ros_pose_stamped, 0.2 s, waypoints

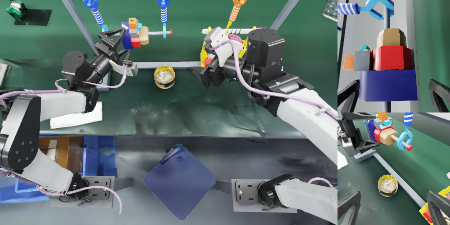R 371 -73 231, 54 72 -44, 81 -59 1, 83. L 461 161 191, 81 -58 -2, -2 1 -100, 88. Camera 55 3 715, 30 2 -95, 2 -100 -2
right_pose: {position: {x: 0.3712, y: -0.0733, z: 0.2310}, orientation: {x: -0.755, y: -0.385, z: -0.475, w: 0.237}}
right_gripper: {position: 0.0830}
left_pose: {position: {x: 0.4606, y: 0.1613, z: 0.1906}, orientation: {x: -0.330, y: 0.634, z: -0.623, w: 0.318}}
left_gripper: {position: 0.0884}

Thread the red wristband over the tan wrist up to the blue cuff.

right_pose: {position: {x: 0.3691, y: -0.1123, z: 0.2196}, orientation: {x: -0.754, y: -0.309, z: -0.544, w: 0.199}}
right_gripper: {position: 0.0840}
left_pose: {position: {x: 0.4459, y: 0.1688, z: 0.2070}, orientation: {x: -0.317, y: 0.627, z: -0.633, w: 0.326}}
left_gripper: {position: 0.0896}
